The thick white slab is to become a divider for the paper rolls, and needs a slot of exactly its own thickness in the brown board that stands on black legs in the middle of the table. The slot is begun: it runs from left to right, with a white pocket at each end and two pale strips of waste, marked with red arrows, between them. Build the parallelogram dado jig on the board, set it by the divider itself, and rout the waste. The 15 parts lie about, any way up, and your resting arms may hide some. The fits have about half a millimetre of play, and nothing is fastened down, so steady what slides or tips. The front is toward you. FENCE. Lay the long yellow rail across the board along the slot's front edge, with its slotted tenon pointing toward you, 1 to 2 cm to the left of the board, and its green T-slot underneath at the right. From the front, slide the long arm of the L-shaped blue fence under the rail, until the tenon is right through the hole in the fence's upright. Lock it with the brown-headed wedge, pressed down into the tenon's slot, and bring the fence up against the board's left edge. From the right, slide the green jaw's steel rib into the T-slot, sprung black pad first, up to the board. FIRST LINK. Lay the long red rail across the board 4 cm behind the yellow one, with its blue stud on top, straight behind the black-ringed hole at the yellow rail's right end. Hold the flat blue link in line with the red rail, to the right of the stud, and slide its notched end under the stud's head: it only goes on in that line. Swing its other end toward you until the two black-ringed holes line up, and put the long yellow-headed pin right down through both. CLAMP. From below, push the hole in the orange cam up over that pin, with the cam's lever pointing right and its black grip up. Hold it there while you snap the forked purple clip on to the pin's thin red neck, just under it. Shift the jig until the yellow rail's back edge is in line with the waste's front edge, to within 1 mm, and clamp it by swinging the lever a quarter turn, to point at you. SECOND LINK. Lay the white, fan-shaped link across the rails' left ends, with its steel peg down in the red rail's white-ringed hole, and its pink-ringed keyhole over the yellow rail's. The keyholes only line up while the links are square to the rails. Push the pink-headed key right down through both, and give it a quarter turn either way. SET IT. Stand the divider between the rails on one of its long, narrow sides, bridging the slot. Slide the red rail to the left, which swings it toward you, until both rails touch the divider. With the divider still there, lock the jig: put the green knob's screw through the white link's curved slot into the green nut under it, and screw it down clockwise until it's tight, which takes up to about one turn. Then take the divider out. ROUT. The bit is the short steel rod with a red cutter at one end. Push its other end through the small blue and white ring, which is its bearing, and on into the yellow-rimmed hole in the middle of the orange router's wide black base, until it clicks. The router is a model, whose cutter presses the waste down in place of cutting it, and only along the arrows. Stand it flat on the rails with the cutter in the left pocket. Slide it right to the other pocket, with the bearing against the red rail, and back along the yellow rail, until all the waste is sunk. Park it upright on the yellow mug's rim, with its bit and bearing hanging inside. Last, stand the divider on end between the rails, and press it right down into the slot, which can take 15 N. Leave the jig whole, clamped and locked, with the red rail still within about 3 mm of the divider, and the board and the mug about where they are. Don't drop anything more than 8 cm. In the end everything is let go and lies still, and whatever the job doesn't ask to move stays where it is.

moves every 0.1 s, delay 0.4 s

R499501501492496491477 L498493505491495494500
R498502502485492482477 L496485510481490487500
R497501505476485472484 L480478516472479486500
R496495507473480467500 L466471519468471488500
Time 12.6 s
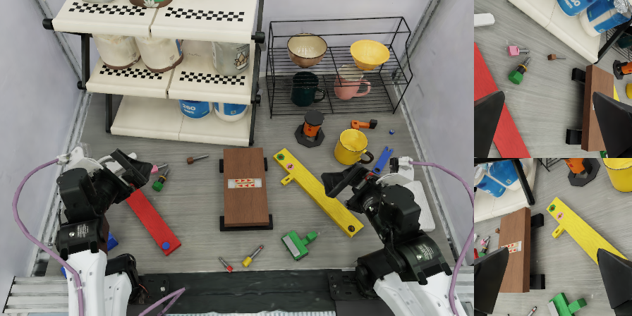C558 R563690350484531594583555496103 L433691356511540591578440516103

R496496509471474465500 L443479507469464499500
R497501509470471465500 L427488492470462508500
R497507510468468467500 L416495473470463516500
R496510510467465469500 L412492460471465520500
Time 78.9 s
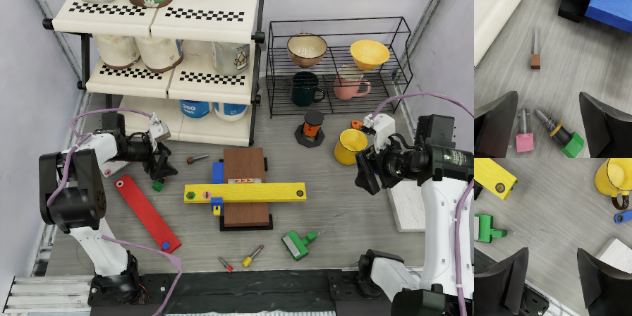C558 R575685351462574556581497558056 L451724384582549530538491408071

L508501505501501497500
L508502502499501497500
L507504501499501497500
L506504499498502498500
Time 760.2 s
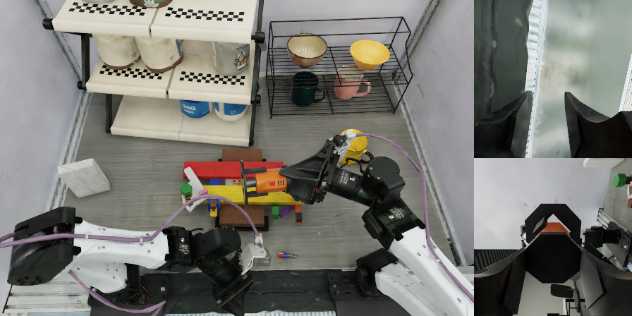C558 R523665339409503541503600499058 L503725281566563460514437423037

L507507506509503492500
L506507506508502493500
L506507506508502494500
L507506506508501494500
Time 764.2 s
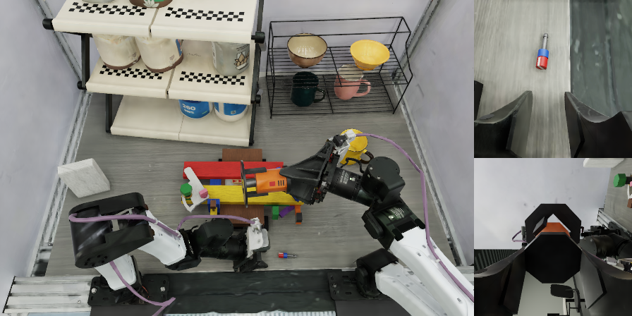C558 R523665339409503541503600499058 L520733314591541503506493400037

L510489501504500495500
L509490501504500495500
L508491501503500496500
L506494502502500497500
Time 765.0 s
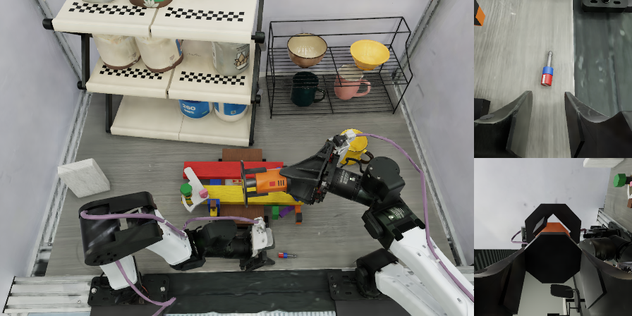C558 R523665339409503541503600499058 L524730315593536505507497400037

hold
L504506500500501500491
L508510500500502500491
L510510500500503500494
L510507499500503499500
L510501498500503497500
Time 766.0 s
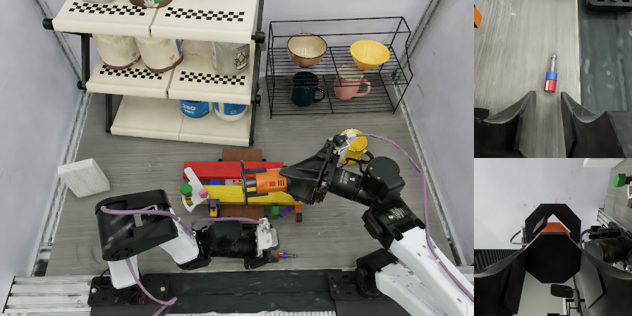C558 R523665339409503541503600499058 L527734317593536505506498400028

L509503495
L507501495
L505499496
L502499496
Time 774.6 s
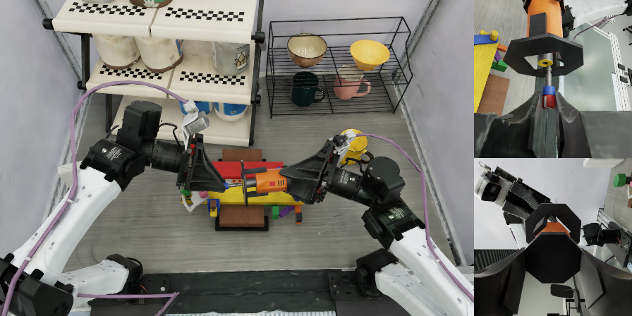C558 R523665339409503541503600499058 L493663333596526492507448415013

L500498500
L500498499
hold
hold
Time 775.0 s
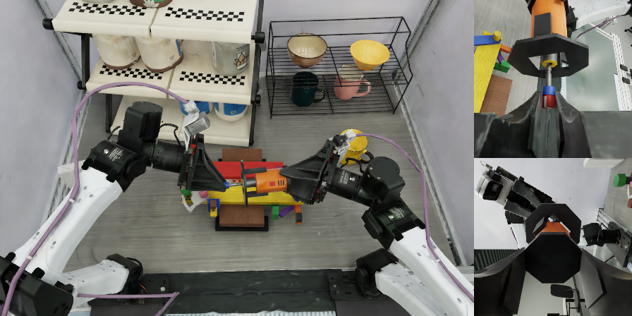C558 R523665339409503541503600499058 L494664334596526493508448415013

hold
hold
hold
hold
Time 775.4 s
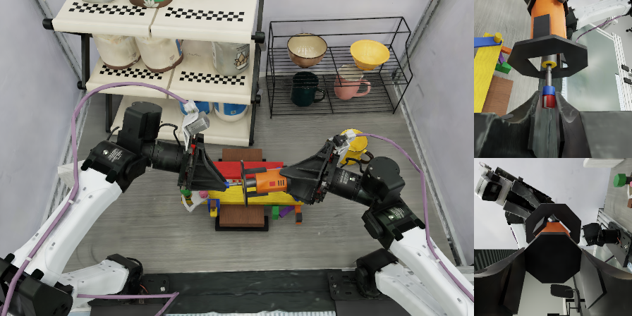C558 R523665339409503541503600499058 L494663333596526494508449414013

L501500499
L502500499
L504500499
L505500501
L506500501
L507500501
L508500501
L506500501
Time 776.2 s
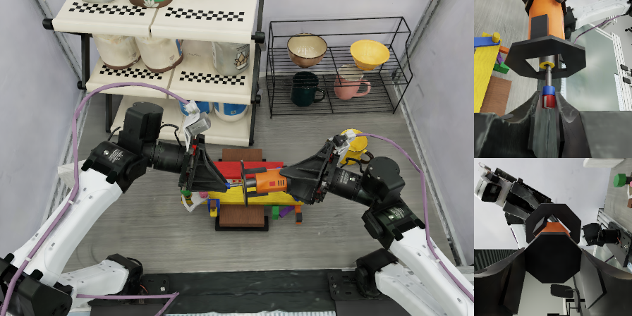C558 R523665339409503541503600499058 L494663333596526493508449414013

L504500501
L503500501
L503501501
L503501501
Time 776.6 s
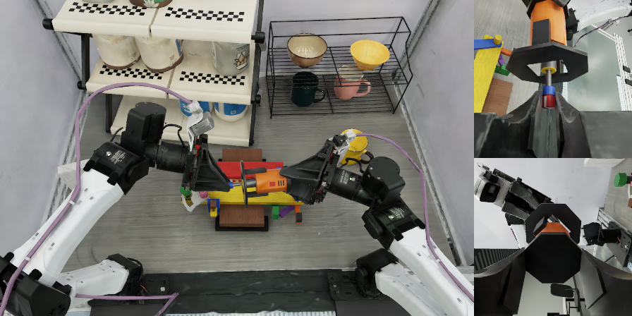C558 R523665338409503540503600500058 L496663333596526495509450414013

L502501501
hold
hold
hold
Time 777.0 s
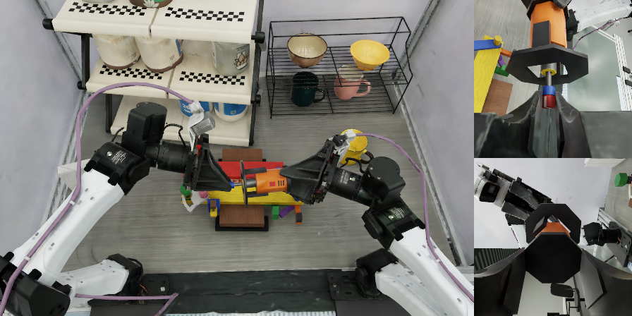C558 R523665338409503540503600500058 L496663333596526495509450414013

hold
hold
L502500499
L504500500
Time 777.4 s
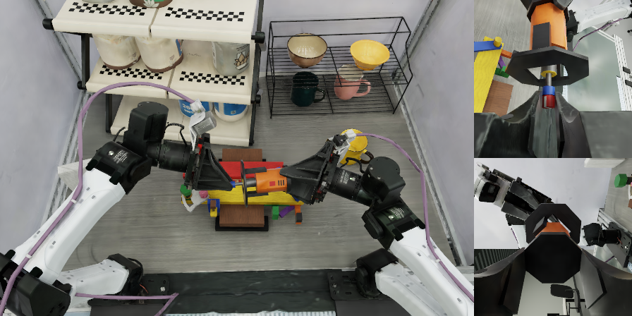C558 R523665339409503541503600500058 L497663334596526495509450414013

L506500500
L508500500
L507500500
L507499500
R500500499 L506499501
R499500497500498500490 L507498502501500500490
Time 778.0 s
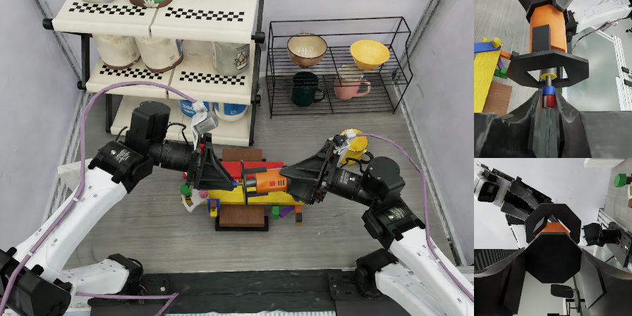C558 R523665339409503541503600499058 L498663334596526493508449414013

R498500495 L508496503503500499490
R497500495500497500490 L509494503504500498490
R497499493501496500490 L508493504505500498490
R496500492501494500490 L508492504506500497490
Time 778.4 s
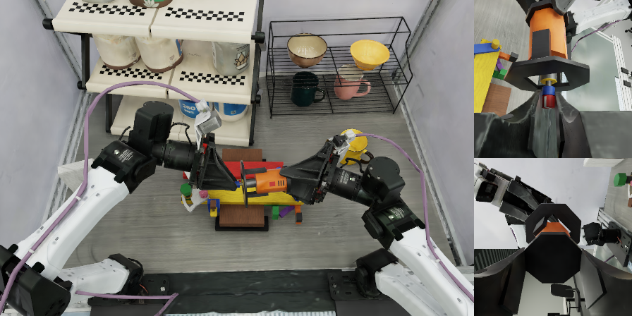C558 R523665338409503540503600499058 L499664334596526493508449415014

R496499490501494500490 L508491505506500497490
R496498489501494500490 L507490505507500497490
R496498489501494500490 L507490505507500497490
R496498490501494500490 L507490505507500497490
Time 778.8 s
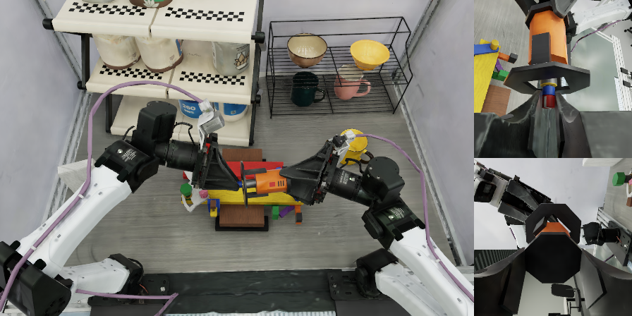C558 R523666338409504540504600498058 L500664334596526493507448415014

R497498493501496500490 L505492503506500497490
R498497495501497500490 L503493502504500498490
R498497495502497501490 L503493502504500498490
R499497498501499500490 L502494501503500499490
R500497500502500501490 L500496500502499500490
R501497501 L500497500
R501497501502501500490 L499497499501499500490
R501497500 L499497499
R500496499 L499497499
R500498500 L499497499
R500498501 L499497499
R500498501 L499497499
R500498501 L499497499
R500497500 L499497499
R500497500 L499497499
R500497500 L499497499
R500498500 L500497499
R500498501 L500497500
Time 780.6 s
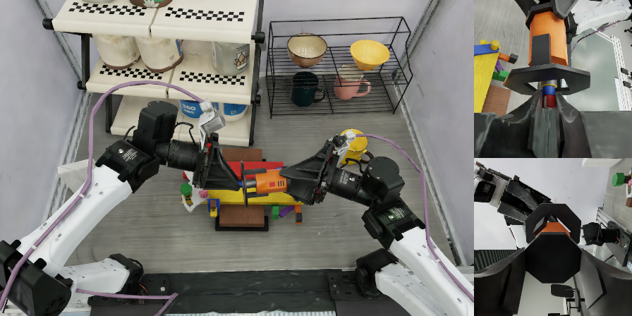C558 R523666339409504541504600498058 L501664334596526493508448415014

R501498501 L500498500
R500498501 L500498500
R500498500 L500498500
L500498500
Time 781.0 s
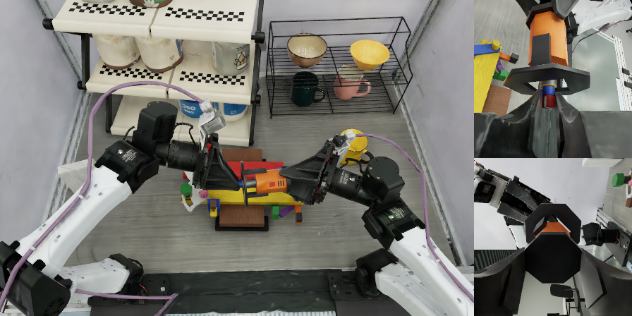C558 R523666339409504541504600499058 L501664334596527494509449415014

R500498500 L499498499
R501498500 L497499499
L497499499499500500490
L496500498
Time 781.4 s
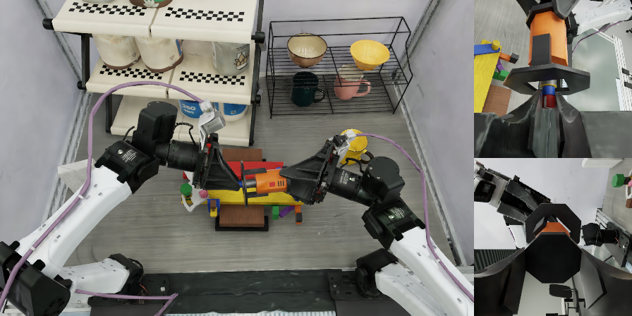C558 R523665339409504541504600500058 L501664334596527494509449415014

L497500498
L497500497
L497501498
L497501498
L497501498
L497501498
L498500498
L498501498
L498501498
L498501498
L498501498
hold
L502500499
L503500499
L503500500
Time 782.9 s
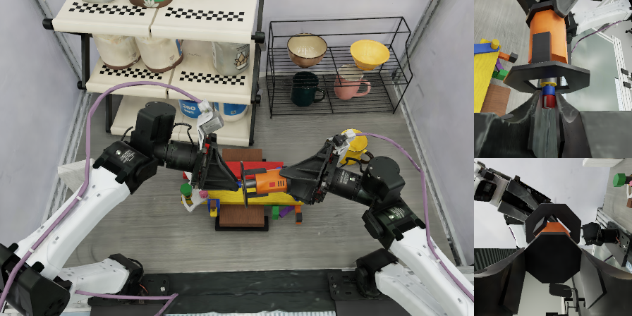C558 R523665338409504540504600500058 L500664334596527494509448415014

R499500500 L504499502502502499490
R499501498499499500490 L506498503503501499490
R498501496499497500490 L508496505504501498490
R497501494499496500490 L509495506504501497490
R496501493499495500490 L510494507505501497490
R496500490500494500490 L511492508506501496490
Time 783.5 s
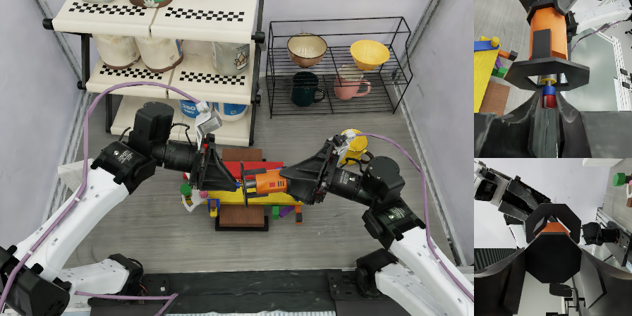C558 R523665338408504540504600500058 L499664333596527494510448415014

R496500489500494500490 L512492508507501496490
R496500489500494501490 L511491508507501496490
R496500490500494500490 L510492508507500497490
R496501490500494500490 L508492508506500497490
R497500493501496500490 L506494507505500498490
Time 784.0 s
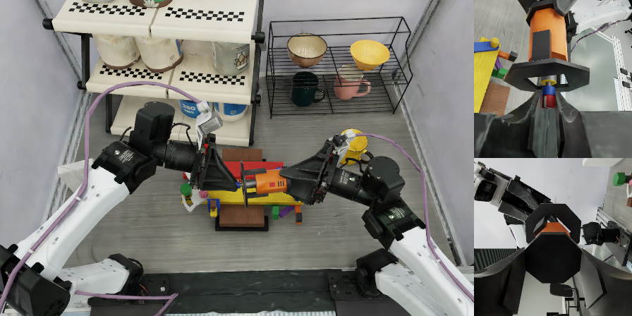C558 R523665338408504540504600499058 L500664334596526493509448415014

R499499496501498500490 L504495505503499498490
R500499498501499500490 L503497504502499499490
R500499500501500500490 L502498503501499500490
R500499500 L501499503
R500499501501501500490 L500499502500499500490
L500499502
L499499502
L500499502
L501500501
hold
hold
L501500502
L501499502
L501499502
L501499502
L500500502
L500500502
L500499502
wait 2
L502500501
L503500501
L502500501
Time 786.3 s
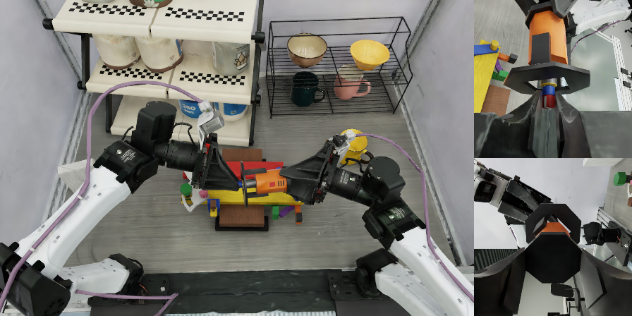C558 R523665338409504540504600499058 L500663334596526493508448415013

L502500501
L502500501
L502500501
L502500501
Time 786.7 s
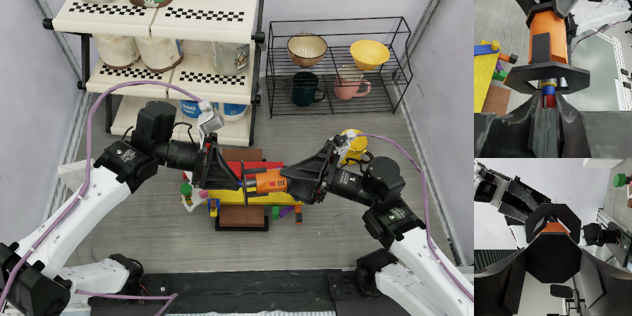C558 R523665338409504541504600499058 L500663334596526494508448415013

hold
hold
hold
hold
hold
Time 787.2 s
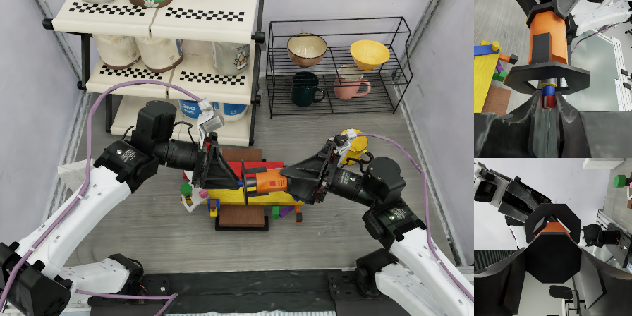C558 R523665339409503542504600500058 L501663334596526494508448415013

hold
hold
hold
L500500500500500500531
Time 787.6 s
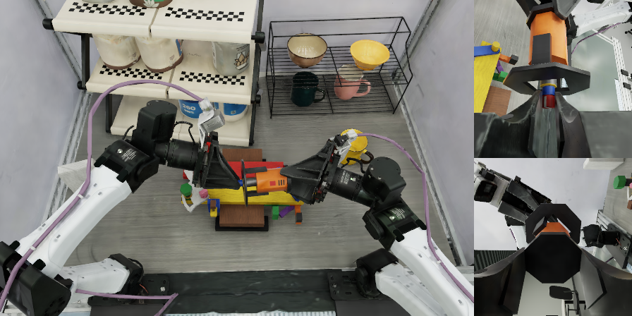C558 R523665339409503542504600500058 L501663334596526494508448415013

L499500501500500500531
L499500501500500500528
R499500495500497501490 L498500503
R499500494500496501490 L495499502
R499500494500496501490 L492499502
R499500495500497500490 L488500501
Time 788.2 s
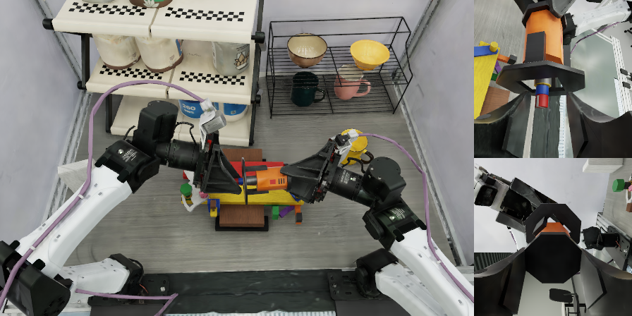C558 R523665340410503544504600500058 L501663334596526493508448415042

R499500495500497500490 L485501500
R499500497 L483501500
R499501498 L486500499
L486500498
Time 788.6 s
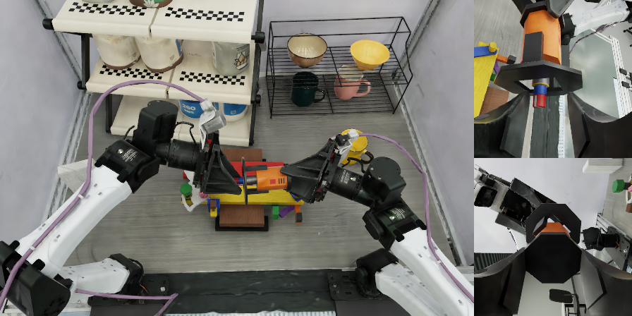C558 R523665339410503543504600500058 L501663333596525492507448415043

L486500498
L485501499
L484500498
L487500497
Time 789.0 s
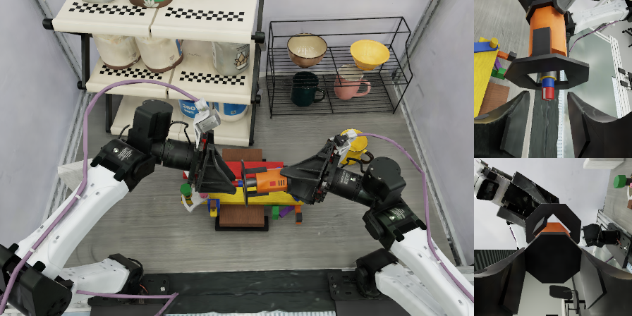C558 R523665338409503541504600500058 L498663334596526492507447416043

L490500497
L493499498
L494499499
L494499499
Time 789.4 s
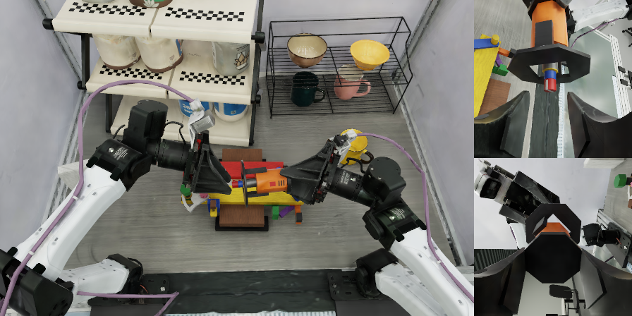C558 R523665338409503541504600500058 L496663334596526493508447416043

L495499499
L497499499
hold
hold
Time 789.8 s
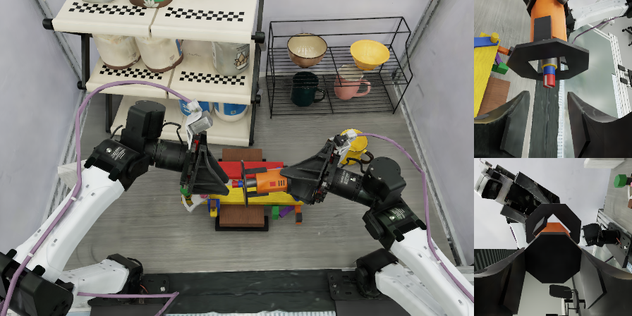C558 R523665338409503541504600500058 L495663333596526492507447415043

hold
hold
R501500502 L481498501500499501527
R502500503500502500490 L462495501500499501527
